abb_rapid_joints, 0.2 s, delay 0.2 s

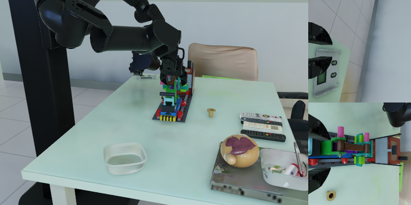R joints -51 -38 73 -98 -28 28 44, 401 34 182, -7 71 -70, 100 8 -2, 57. L joints -50 40 -128 -71 -69 -86 -60, 45 559 64, -30 87 -40, 94 34 3, 25. Camera 648 -1114 556, -26 89 -37, 96 28 0
T_ROB_R: MoveAbsJ [-51.5,-38.4,72.7,-97.9,-27.7,27.6,43.6], vmax, fine, tool0;
T_ROB_R: g_MoveTo 56.8;
T_ROB_L: MoveAbsJ [-50.1,40.2,-128.5,-70.8,-69.2,-86.2,-60.3], vmax, fine, tool0;
T_ROB_L: g_MoveTo 24.8;

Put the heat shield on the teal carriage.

T_ROB_R: g_MoveTo 57.4;
T_ROB_L: MoveAbsJ [-48.9,35.2,-133.6,-66.0,-75.9,-84.6,-49.2], vmax, fine, tool0;
T_ROB_L: g_MoveTo 24.5;
